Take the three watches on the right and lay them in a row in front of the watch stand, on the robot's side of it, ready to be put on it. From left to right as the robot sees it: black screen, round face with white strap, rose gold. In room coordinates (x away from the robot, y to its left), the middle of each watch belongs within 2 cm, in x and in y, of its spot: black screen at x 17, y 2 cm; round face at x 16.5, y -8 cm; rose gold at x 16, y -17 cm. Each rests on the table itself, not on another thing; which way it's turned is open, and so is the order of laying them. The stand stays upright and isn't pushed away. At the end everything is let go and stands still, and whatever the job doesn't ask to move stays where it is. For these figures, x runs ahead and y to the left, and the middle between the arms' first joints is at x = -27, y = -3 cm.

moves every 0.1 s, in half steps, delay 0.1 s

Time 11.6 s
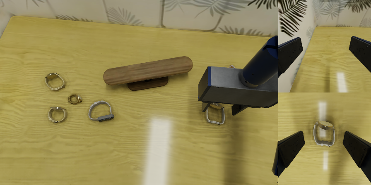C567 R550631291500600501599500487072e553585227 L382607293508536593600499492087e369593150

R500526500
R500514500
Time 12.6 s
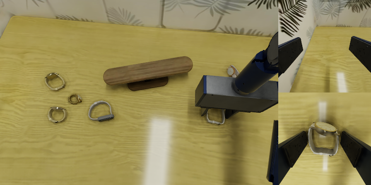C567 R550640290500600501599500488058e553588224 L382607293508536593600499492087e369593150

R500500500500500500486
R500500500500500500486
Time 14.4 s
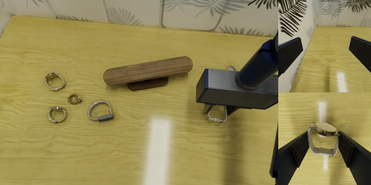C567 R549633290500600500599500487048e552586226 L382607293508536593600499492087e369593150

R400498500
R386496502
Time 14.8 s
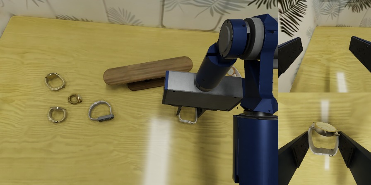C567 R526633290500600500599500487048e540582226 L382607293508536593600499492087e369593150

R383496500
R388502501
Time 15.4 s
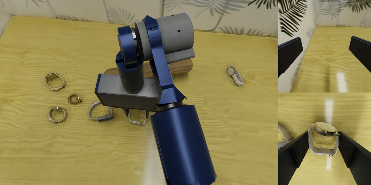C567 R494636290500600500599500488048e524572227 L382607293508536593600499492087e369593150

R492522501
R500516500
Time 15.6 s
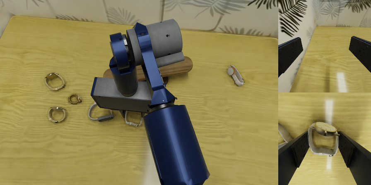C567 R491639290500600500599500488048e523571227 L382607293508536593600499492087e369593150

R500512500
R500506500500500500519
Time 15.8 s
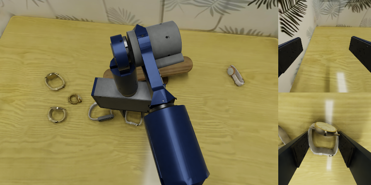C567 R491640290500600500599500488048e523571227 L382607293508536593600499492087e369593150

R500502500500500500519
R500500500500502500507
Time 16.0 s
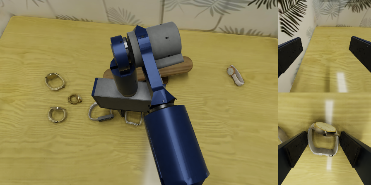C567 R491640290500600500599500488063e523571227 L382607293508536593600499492087e369593150

hold
hold
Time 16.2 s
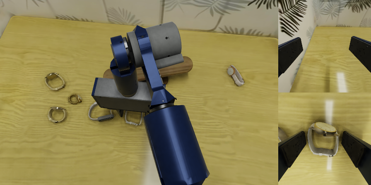C567 R491640290500600500599500487066e523571227 L382607293508536593600499492087e369593150

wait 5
R500462500
R500426500
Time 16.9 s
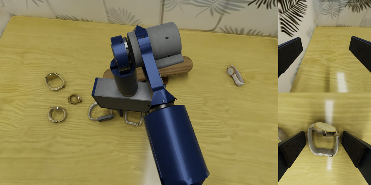C567 R492639290500600500599500487066e523571227 L382607293508536593600499492087e369593150

R524436504500506500500
R551464503500512500500
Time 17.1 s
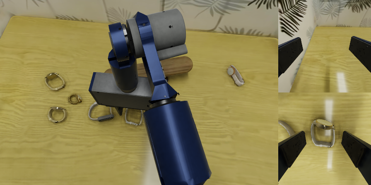C567 R492632290499600500599501486066e523570228 L382607293508536593600499492087e369593150

R586480513500526500500
R611490521500538502500
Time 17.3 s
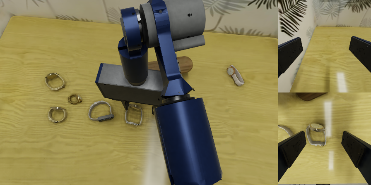C567 R499628292500600501598501480066e525571228 L382607293508536593600499492087e369593150

R621494528502546502508
R620498532502550502507
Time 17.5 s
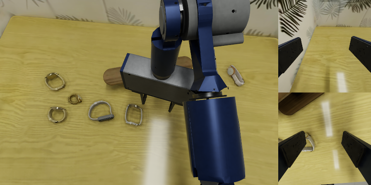C567 R511627294499600501594501465069e529573229 L382607293508536593600499492087e369593150

R616500536502552502509
R615500541502554502507
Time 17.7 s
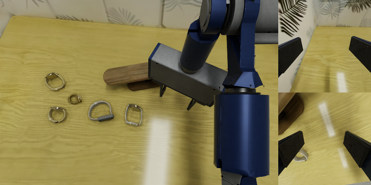C567 R524627297498600502585502447076e534575231 L382607293508536593600499492087e369593150

R617500546502556502507
R616500551502556502505
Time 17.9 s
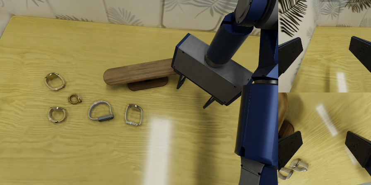C567 R536627301498600503572504431082e539575233 L382607293508536593600499492087e369593150

R610502551502550502500
R612502557502548502500
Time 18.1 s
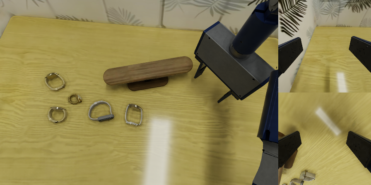C567 R548627307497600504556505417085e544572237 L382607293508536593600499492087e369593150

R600506558502540502500
R590508557502532502500
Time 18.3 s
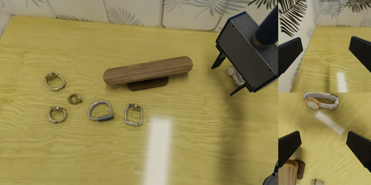C567 R559628313497600505541506409085e550568242 L382607293508536593600499492087e369593150

R558510538502518502500
R532512523502508500500
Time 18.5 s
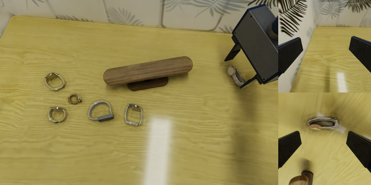C567 R568629319498600506531507405085e555563245 L382607293508536593600499492087e369593150

R515506511
hold
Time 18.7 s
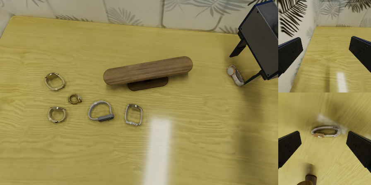C567 R571630321498600507529507405085e558561247 L382607293508536593600499492087e369593150

hold
hold
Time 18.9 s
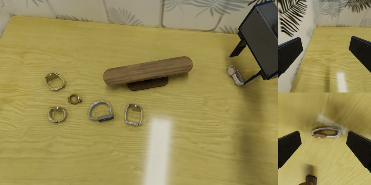C567 R571630321498600507529507405085e558561247 L382607293508536593600499492087e369593150

hold
R500512496500496500500
R499522492500492500500
R499514494
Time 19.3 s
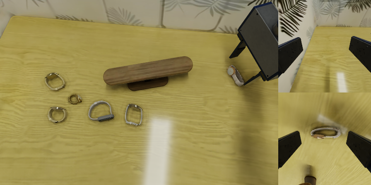C567 R571631321498600507530507405085e558562246 L382607293508536593600499492087e369593150

R500516500
R500522502
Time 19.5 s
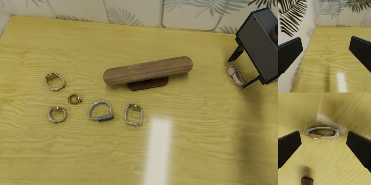C567 R571633320497600507532507405085e558563246 L382607293508536593600499492087e369593150

R500520500
R500518500500500500495
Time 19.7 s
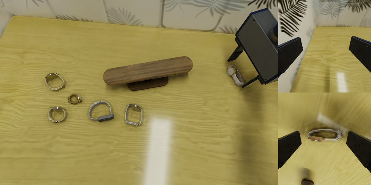C567 R571634321498600507532508406085e558563246 L382607293508536593600499492087e369593150

R500518502500500500495
R500516502
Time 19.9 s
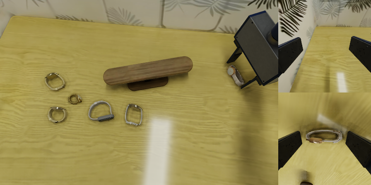C567 R571637321498600507532507406082e558564245 L382607293508536593600499492087e369593150

R500510500500500500492
R500508500500500500493
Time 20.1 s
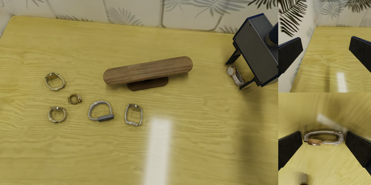C567 R571638321498600507532507406079e559564245 L382607293508536593600499492087e369593150

R500504500500500500486
R500502500500500500486
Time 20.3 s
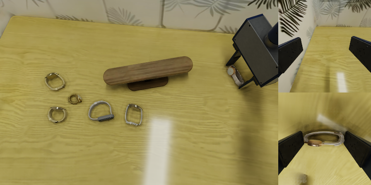C567 R571639321498600507532507406072e559564245 L382607293508536593600499492087e369593150

R500500500500500500486
R500500500500500500493
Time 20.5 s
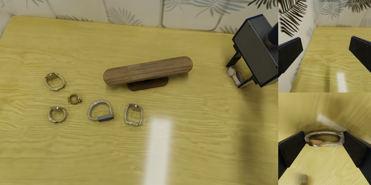C567 R571639321498600507532507406068e559564245 L382607293508536593600499492087e369593150

R500500500500500500493
R500490500500500500493
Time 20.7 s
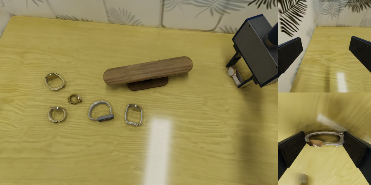C567 R571639321498600507532507406068e559564245 L382607293508536593600499492087e369593150

R500482500
R500468500
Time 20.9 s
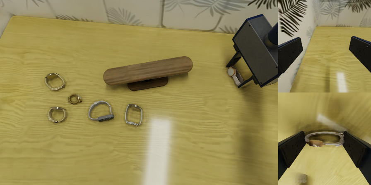C567 R571639321498600507532507406068e559564245 L382607293508536593600499492087e369593150

R500456502
R498472500
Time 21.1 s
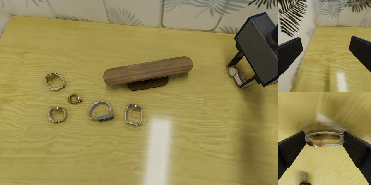C567 R571636320497600506531507405068e559563246 L382607293508536593600499492087e369593150

R498492500
hold
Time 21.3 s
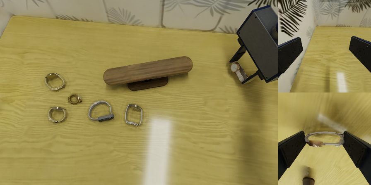C567 R571632321497600507531508405068e558562246 L382607293508536593600499492087e369593150

hold
hold
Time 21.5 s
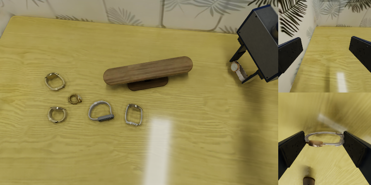C567 R571632321497600507532508405068e558563246 L382607293508536593600499492087e369593150

R485500491
R470500483500498500490
R440502466500494500490
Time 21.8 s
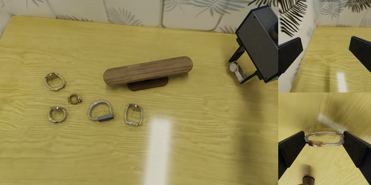C567 R569632320497600507532508406068e556564245 L382607293508536593600499492087e369593150

R419500454500490500490
R406498447500488500490
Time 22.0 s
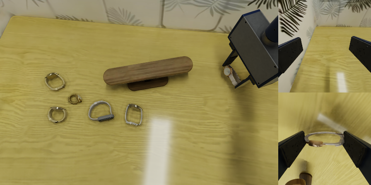C567 R562632316498600507534508406068e551568242 L382607293508536593600499492087e369593150

R402498444500486500490
R402498444498486502490
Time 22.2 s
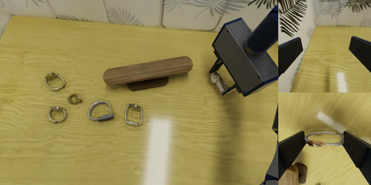C567 R552632310497600507539508408068e545573237 L382607293508536593600499492087e369593150

R400498444498484502490
R400500444500484500490
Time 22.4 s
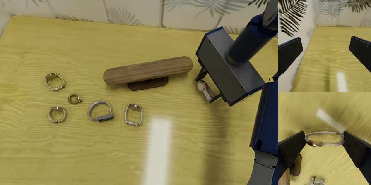C567 R541631304496600507544508411068e538576232 L382607293508536593600499492087e369593150

R404502443500486500490
R406508445500488500490
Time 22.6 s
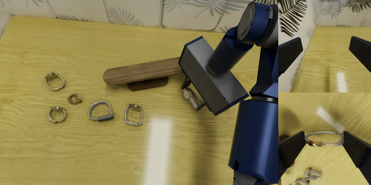C567 R531631298496600506550507413068e533579227 L382607293508536593600499492087e369593150

R410514449500490500490
R436522464500492500490
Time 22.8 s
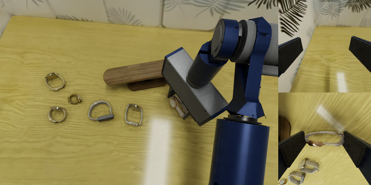C567 R521633292496600506553507416068e528580222 L382607293508536593600499492087e369593150

R462530478
R483526488
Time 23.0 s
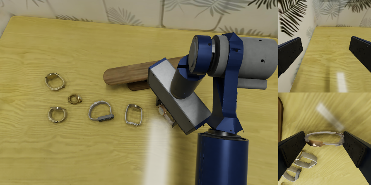C567 R515635289496600506555507417068e525581218 L382607293508536593600499492087e369593150

R495522494
R500516500
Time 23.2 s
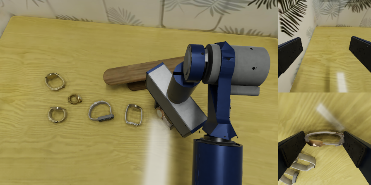C567 R514637288496600506555507417068e525582216 L382607293508536593600499492087e369593150

R500510502
R500506500500500500517
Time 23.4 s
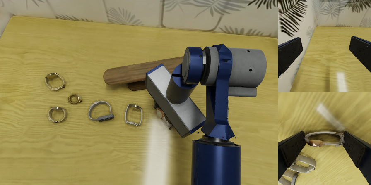C567 R514639288496600506555507417068e525582216 L382607293508536593600499492087e369593150

R500502500500500500517
R500500500500500500506
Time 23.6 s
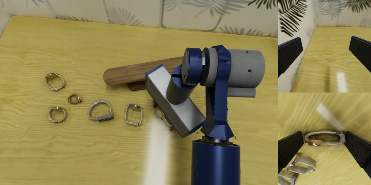C567 R514639288496600506555507417080e525583216 L382607293508536593600499492087e369593150

hold
hold
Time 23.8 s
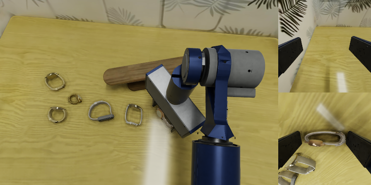C567 R514639288496600506555507417084e525583216 L382607293508536593600499492087e369593150

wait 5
R500472498
R502444496
R524432496
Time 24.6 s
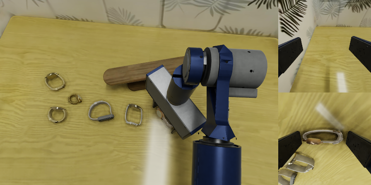C567 R514637287496600505555506417084e525582216 L382607293508536593600499492087e369593150

R546428497
R564442498
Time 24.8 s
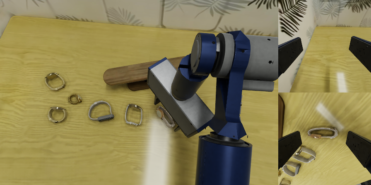C567 R517629287496600505556507417084e525581218 L382607293508536593600499492087e369593150

R578452500
R560480500
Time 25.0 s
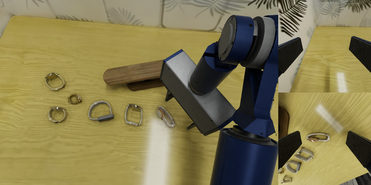C567 R525623286496600505556507417084e528581221 L382607293508536593600499492087e369593150

R534504501
R512504501
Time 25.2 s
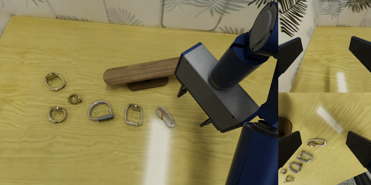C567 R530620288497600507555508417084e531581223 L382607293508536593600499492087e369593150

R504502500
hold
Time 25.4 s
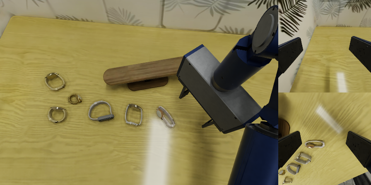C567 R531621287497600507555507417084e531582223 L382607293508536593600499492087e369593150

hold
hold
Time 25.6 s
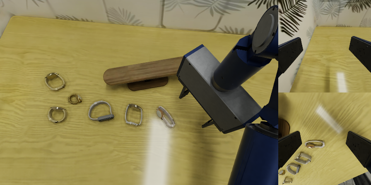C567 R531621287497600507555507417084e531582223 L382607293508536593600499492087e369593150

hold
hold
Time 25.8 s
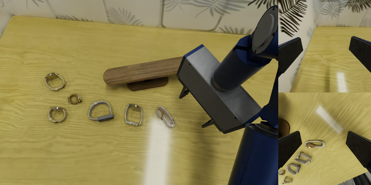C567 R531621287497600507555507417084e531582223 L382607293508536593600499492087e369593150

hold
hold
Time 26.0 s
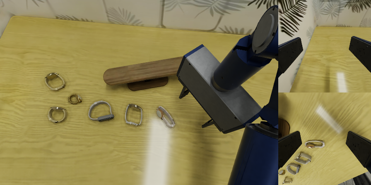C567 R531621287497600507555507417084e531582223 L382607293508536593600499492087e369593150

hold
hold
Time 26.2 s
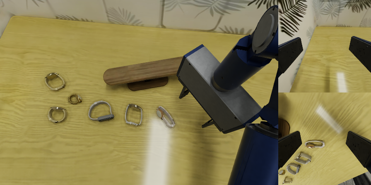C567 R531621287497600507555507417084e531582223 L382607293508536593600499492087e369593150

hold
hold
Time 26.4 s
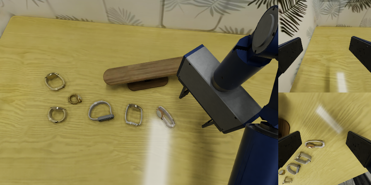C567 R531621287497600507555507417084e531582223 L382607293508536593600499492087e369593150

hold
hold
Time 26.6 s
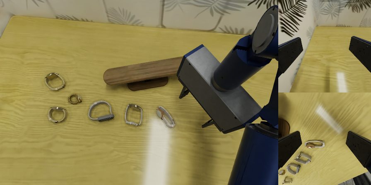C567 R531621287497600507555507417084e531582223 L382607293508536593600499492087e369593150

done
